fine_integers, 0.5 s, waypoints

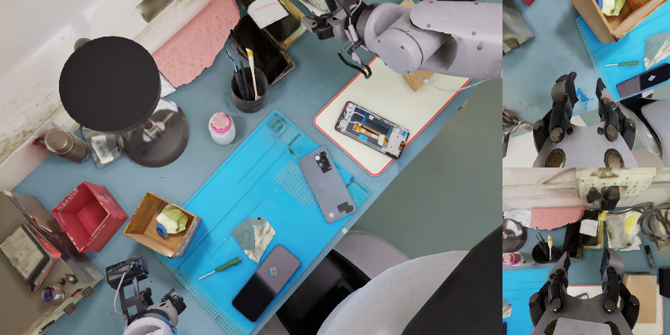R 506 -359 224, 76 0 -65, 0 -100 0, 58. L 311 249 128, 25 -11 -96, -38 -93 1, 33. Camera 271 45 998, 12 -12 -99, -69 -72 0
50642,-35944,22383,-28506,76,-13197,5846,31111,24858,12842,29951,-5805,4077,3268

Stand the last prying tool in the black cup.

50637,-35930,22375,-28504,60,-13198,5964,28779,34029,5013,30618,-5740,1414,3428
